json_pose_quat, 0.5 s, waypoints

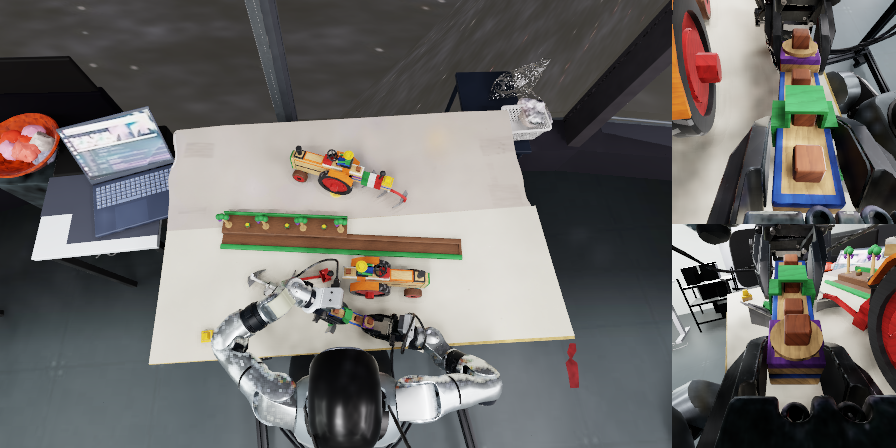R 168 -65 74, 27 96 6, 95 -26 -16, 31. L 189 -1 97, -29 -73 -63, -96 24 16, 37. Camera 77 4 1031, 37 1 -93, -3 -100 -2
{"right": {"position": [0.168, -0.065, 0.074], "rotation": [0.485, -0.579, -0.367, -0.543], "gripper": 0.031}, "left": {"position": [0.189, -0.001, 0.097], "rotation": [0.381, 0.582, -0.688, 0.205], "gripper": 0.037}}

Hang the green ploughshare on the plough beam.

{"right": {"position": [0.168, -0.065, 0.075], "rotation": [0.484, -0.579, -0.366, -0.545], "gripper": 0.017}, "left": {"position": [0.184, -0.016, 0.092], "rotation": [0.379, 0.581, -0.692, 0.202], "gripper": 0.024}}
